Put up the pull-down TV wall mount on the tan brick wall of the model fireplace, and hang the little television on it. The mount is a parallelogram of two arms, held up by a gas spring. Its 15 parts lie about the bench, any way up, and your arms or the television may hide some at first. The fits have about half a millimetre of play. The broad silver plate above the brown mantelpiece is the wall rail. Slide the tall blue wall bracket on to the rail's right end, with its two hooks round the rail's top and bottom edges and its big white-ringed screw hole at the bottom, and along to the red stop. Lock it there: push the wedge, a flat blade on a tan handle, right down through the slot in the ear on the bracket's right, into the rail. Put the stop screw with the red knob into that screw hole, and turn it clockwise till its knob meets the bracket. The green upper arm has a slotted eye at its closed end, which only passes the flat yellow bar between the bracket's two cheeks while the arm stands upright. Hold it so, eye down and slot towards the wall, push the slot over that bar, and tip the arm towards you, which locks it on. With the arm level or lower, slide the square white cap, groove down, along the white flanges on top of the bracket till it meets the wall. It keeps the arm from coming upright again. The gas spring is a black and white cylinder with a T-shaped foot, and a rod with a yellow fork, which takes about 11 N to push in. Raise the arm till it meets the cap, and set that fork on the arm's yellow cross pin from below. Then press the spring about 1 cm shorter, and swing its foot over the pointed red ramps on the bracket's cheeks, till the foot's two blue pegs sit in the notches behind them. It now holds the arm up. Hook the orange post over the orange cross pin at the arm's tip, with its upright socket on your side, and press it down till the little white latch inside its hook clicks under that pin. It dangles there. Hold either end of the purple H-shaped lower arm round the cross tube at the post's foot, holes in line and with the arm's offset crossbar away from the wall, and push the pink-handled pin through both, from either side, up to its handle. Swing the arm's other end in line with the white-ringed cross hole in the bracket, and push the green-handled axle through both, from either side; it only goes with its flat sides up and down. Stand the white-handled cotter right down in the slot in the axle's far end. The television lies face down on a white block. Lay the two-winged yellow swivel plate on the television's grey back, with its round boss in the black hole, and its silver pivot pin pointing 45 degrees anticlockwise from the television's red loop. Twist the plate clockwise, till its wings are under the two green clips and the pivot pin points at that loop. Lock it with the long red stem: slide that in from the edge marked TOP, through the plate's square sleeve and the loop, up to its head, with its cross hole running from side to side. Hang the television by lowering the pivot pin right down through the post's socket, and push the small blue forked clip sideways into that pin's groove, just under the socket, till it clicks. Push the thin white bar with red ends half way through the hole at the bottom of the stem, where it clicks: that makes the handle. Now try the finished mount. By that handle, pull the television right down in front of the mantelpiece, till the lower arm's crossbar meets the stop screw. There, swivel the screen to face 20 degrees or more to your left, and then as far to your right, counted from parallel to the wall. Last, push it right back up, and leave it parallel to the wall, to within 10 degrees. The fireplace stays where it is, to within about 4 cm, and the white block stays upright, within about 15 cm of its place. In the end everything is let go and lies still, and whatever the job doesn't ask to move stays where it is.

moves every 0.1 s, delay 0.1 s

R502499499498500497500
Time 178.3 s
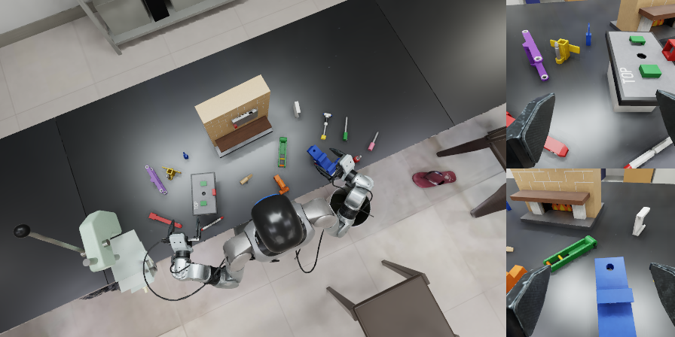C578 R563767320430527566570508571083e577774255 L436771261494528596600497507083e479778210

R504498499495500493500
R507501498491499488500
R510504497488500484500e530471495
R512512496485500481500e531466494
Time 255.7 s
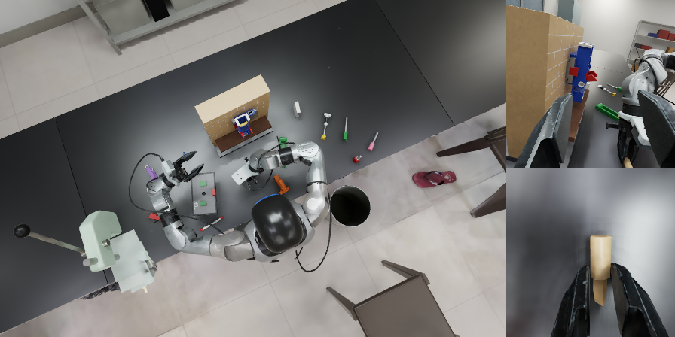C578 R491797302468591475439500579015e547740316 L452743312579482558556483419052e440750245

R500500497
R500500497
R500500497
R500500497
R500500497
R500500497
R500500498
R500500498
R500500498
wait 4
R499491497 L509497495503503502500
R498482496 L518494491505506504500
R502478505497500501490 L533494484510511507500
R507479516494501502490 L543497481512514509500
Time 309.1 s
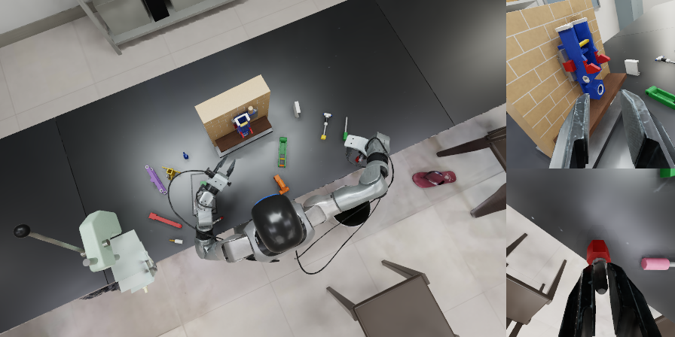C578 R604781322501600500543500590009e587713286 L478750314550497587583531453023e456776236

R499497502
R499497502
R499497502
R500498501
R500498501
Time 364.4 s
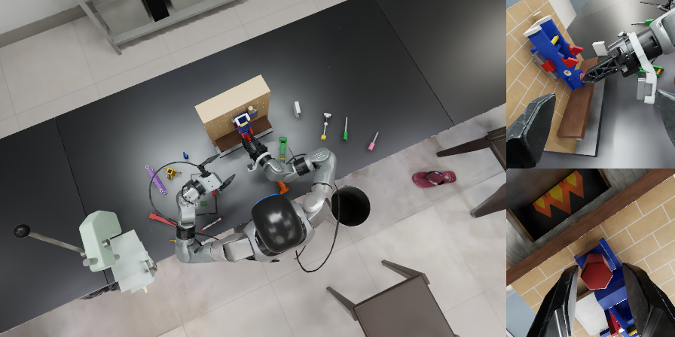C578 R493769339442524578424450459036e560748313 L475748308570520568556543429082e443759234

R503502502521501462500
R503502502521501462500
R503502502514501475495
R503504502506501488495
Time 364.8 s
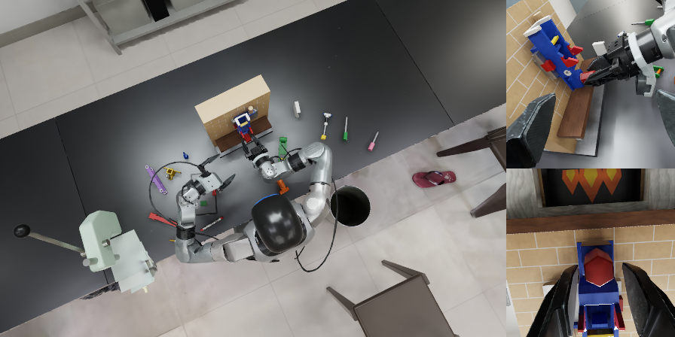C578 R493769340453526584412498452035e555740316 L475748308570520568556543429082e443759234

R503502503501501497492
R501500502500501499492
R501499502500501500492
R500498502501501500492
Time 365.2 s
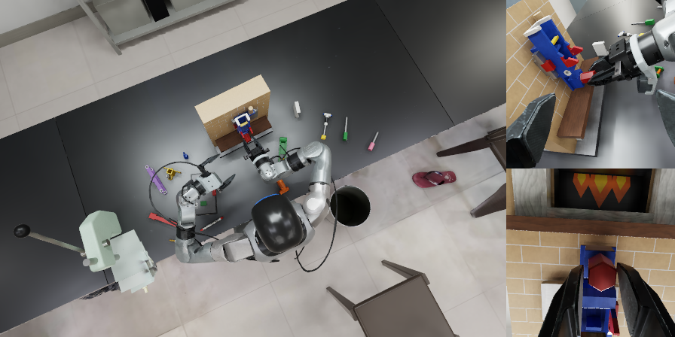C578 R494770340455528585412505452025e553739316 L475748308570520568556543429082e443759234

R500498503501501500492
R500498503501501500492
R500498503501501501495
R500498503501501501495
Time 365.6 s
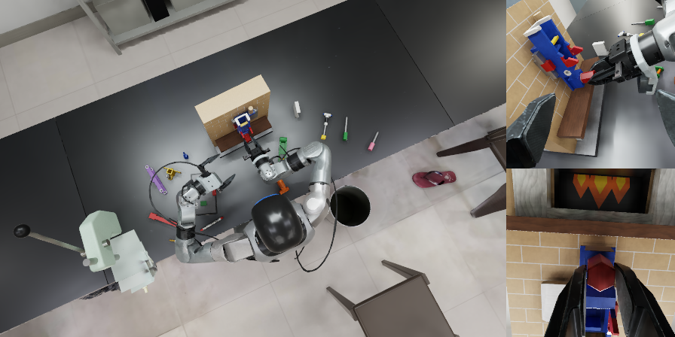C578 R494770339455528585412505452021e554740316 L475748308570520568556543429082e443759234

R500498503494501514506
R499498503487501527500
R499497503482501536500
R499497503481501537500
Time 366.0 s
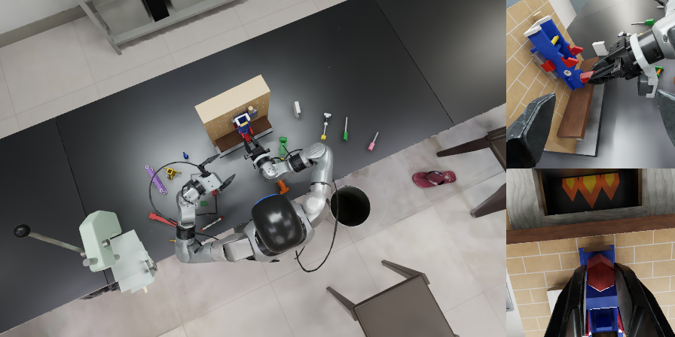C578 R494770339450527582414483453021e556743315 L475748308570520568556543429082e443759234

R499497503481501538500
R499497503480501538500
R500497503480501538500
R500498503480501538500
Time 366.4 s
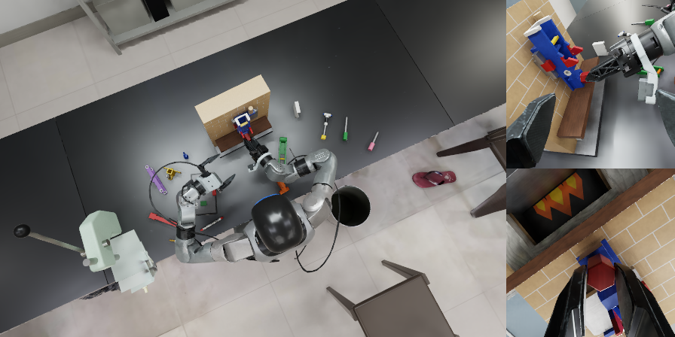C578 R493770339439520576432436463021e562751311 L475748308570520568556543429082e443759234

R500498503480501538500
R500498503479501537500
R500500500500500500500
R500500500500500500500
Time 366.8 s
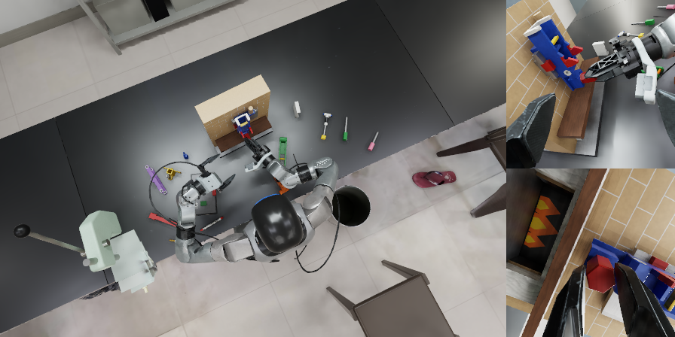C578 R492770338432511573465408482023e565758307 L475748308570520568556543429082e443759234

R501500500502500499506
R502500501497501506500
hold
Re502505497
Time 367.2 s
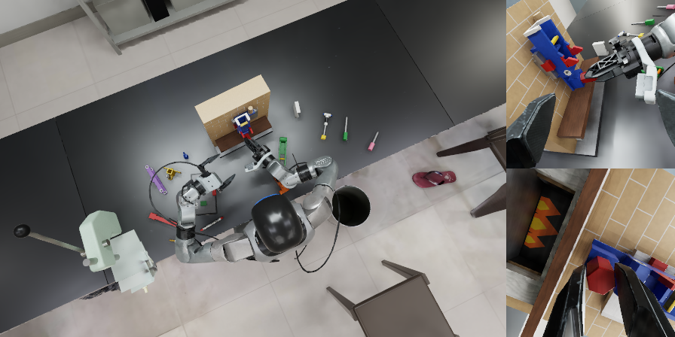C578 R492770338432511572464409479022e564757307 L475748308570520568556543429082e443759234

Re502505497
hold
hold
hold
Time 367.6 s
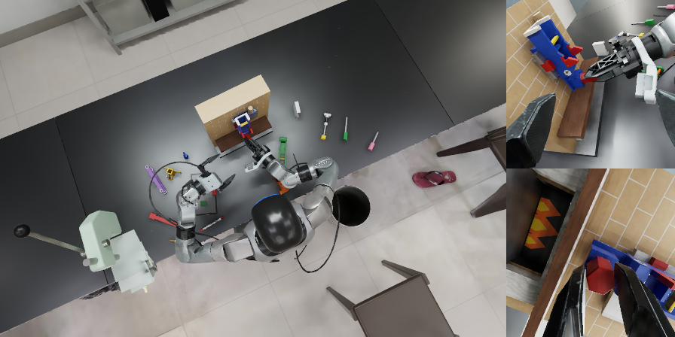C578 R492770338432511572464409480022e565758307 L475748308570520568556543429082e443759234

R499499500501501500490
R498498500
R499498500501500500517
R499498500500499500517
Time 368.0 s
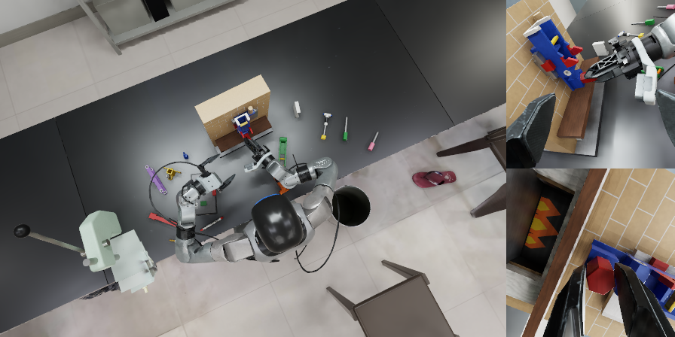C578 R492770338433511573464409480024e564759307 L475748308570520568556543429082e443759234

R499498500501499501511
R499498500
R499497500
R500498501
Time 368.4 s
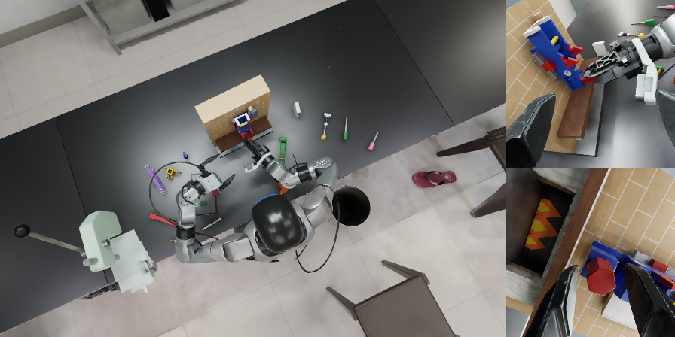C578 R491770338432511572464409480037e564759307 L475748308570520568556543429082e443759234

R500498501
R500498501
R500498501
R500498501
R500498501
R500498501
R500498501
R500498501
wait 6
R502501492500500499500
R505502483
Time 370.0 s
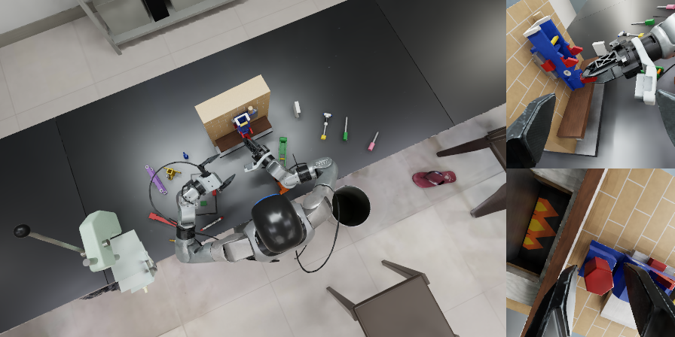C578 R491769338432510573464409480037e564759307 L475748308570520568556543429082e443759234

R509502476497499496500
R513503473495498493500
R518501481490496488500
R520501489486494483500
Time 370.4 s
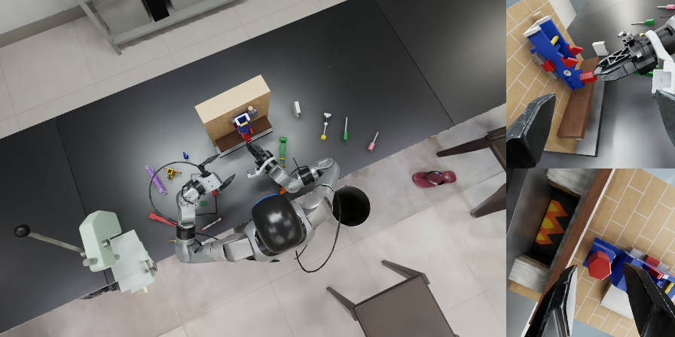C578 R496769333433517573459411483037e567756306 L475748308570520568556543429082e443759234

R520506491481493478500
R519510489478492477500
R521514488477492476513
R522516488477492475513
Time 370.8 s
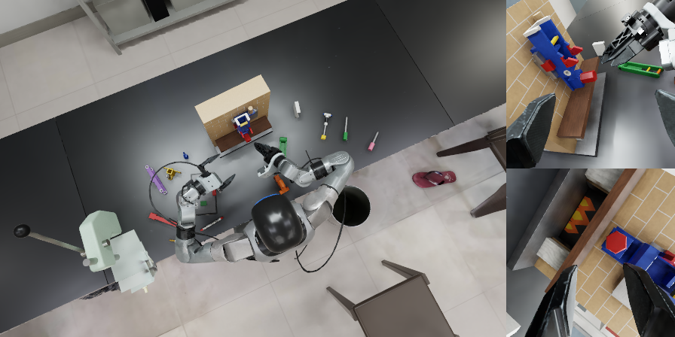C578 R505769332438545564438422495040e575742308 L475748308570520568556543429082e443759234

R521517487476492475507
R522519488476493475500
R525521491477494475500
R527521492478494475500
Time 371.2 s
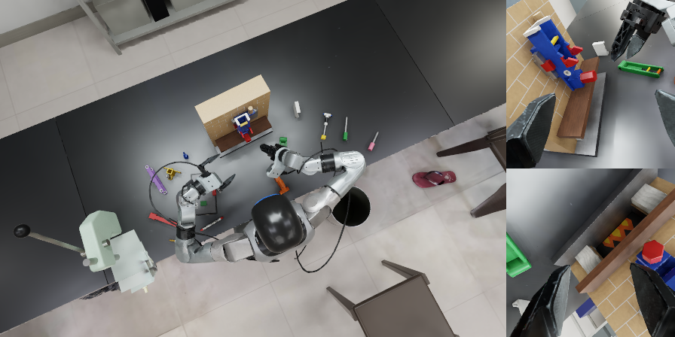C578 R513773329451576544418443506049e579729305 L475748308570520568556543429082e443759234

R528521495479495475500
R527520496479496475500
R525520496481496478500
R525520496482497480500
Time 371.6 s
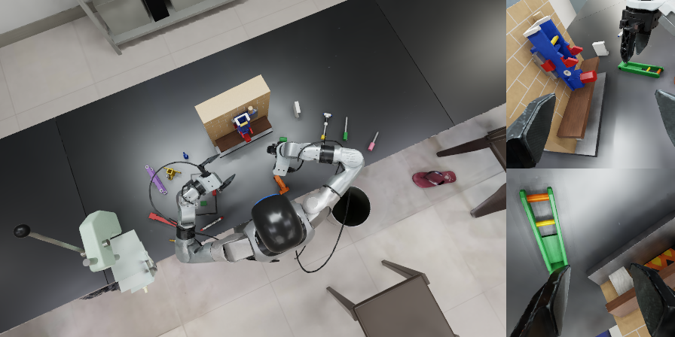C578 R521779327473594522405471509049e577728306 L475748308570520568556543429082e443759234

R522518496485498483500
R518515497487498485500
R514512498490499489500
R511510498492499491500
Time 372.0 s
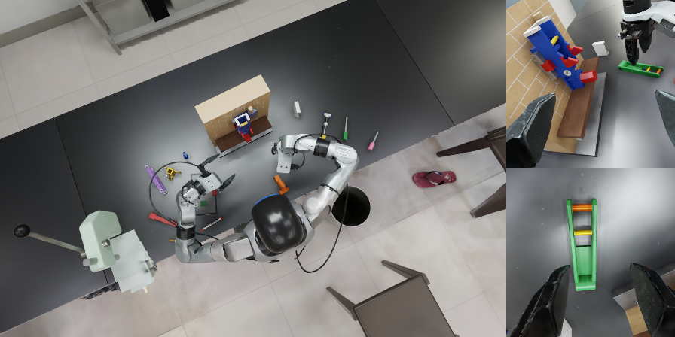C578 R527784326492599506401491509049e573729309 L475748308570520568556543429082e443759234

R508507498494500494500
R506505498496500496500
R504502499497501498500
R502501499
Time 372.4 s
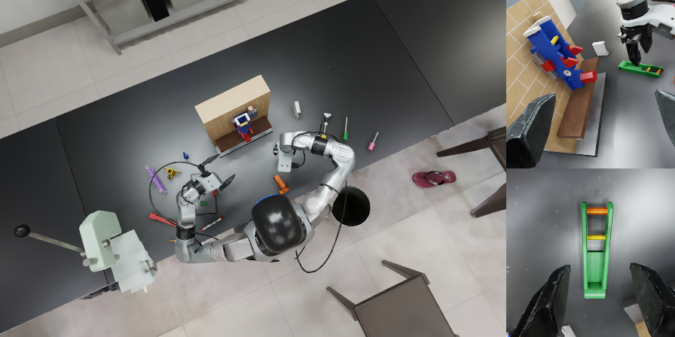C578 R530786326498600501400498508049e572730310 L475748308570520568556543429082e443759234

R501501498
R501501498
R501501498
R501501498
R501501498
R501501498
hold
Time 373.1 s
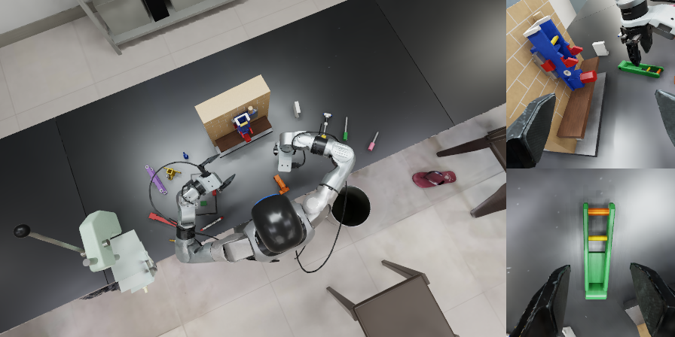C578 R530786326499600500400499508049e572731310 L475748308570520568556543429082e443759234

hold
hold
hold
R500504500
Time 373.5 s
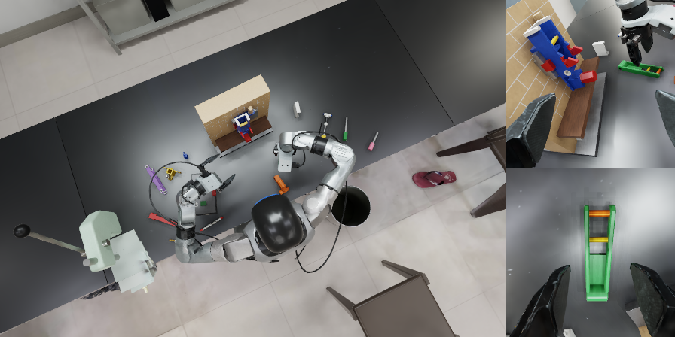C578 R530786326499600499400499509049e572731311 L475748308570520568556543429082e443759234

R500508500
R501511500499500499500
R502511501
R501508502
R501507501
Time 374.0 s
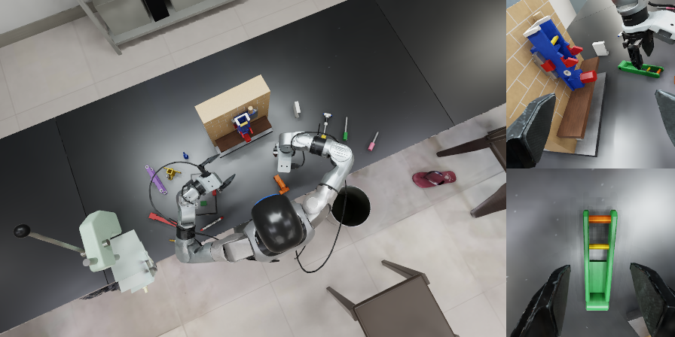C578 R530789325500600497400500509049e571732311 L475748308570520568556543429082e443759234

R501507501e498497501
R501508501e498497501
R502508501
R502508501
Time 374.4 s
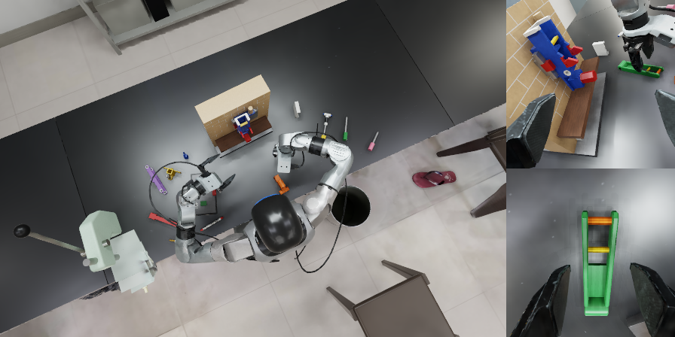C578 R530791325500600497400500508049e570732311 L475748308570520568556543429082e443759234

R501507501
R501505501
R501505501
R501506501
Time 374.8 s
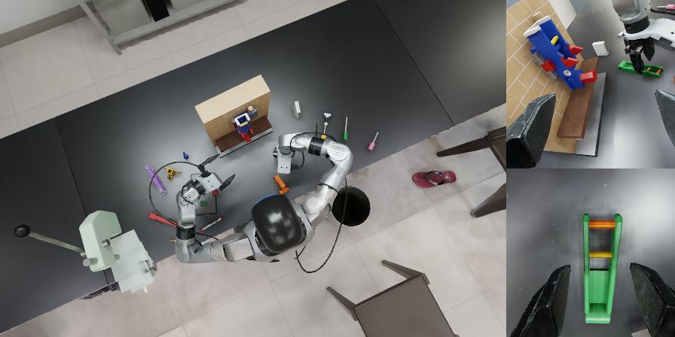C578 R530793325500600497400500508049e570732311 L475748308570520568556543429082e443759234

R501507501
R501506501
R501506501
R501507501
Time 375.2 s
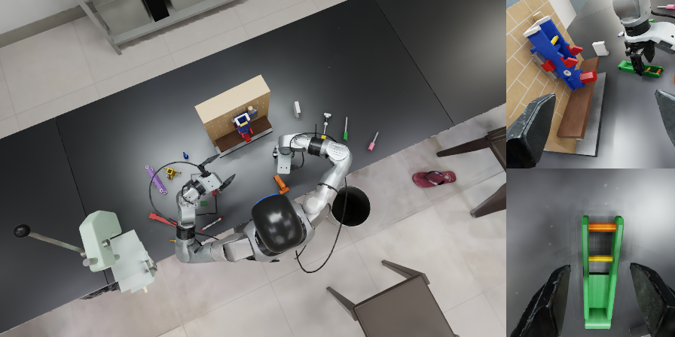C578 R530795325500600497400500508049e570733312 L475748308570520568556543429082e443759234

R501507501
R501505501
R502503501500500500469
R501502501500500500469
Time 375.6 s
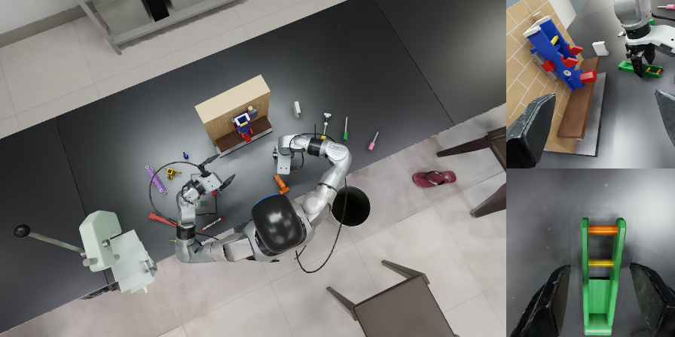C578 R530797325500600497400500508043e569734312 L475748308570520568556543429082e443759234

R501502501500500500481
R501501501501500500490
R501501501501500500490
R501502500500500500490
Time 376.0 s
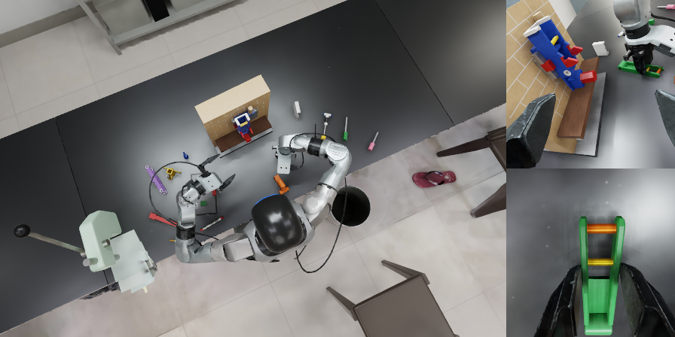C578 R530797325499600497400500508029e569734312 L475748308570520568556543429082e443759234

R501502501
R501501500
R501501500
R501502500
R501502501
R501502500
R501501500
hold
R501502500
R501502501
R501501501
R501502500
R501493501
R501485501
R500475501501502501490
R497470500500503504490
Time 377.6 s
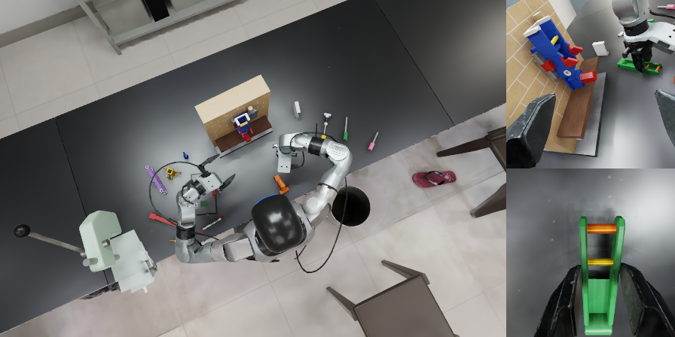C578 R531794326500600498400500510030e570732311 L475748308570520568556543429082e443759234

R492463500499508510490
R488457501497513515490
R484452502496517519490
R481450502495519521490
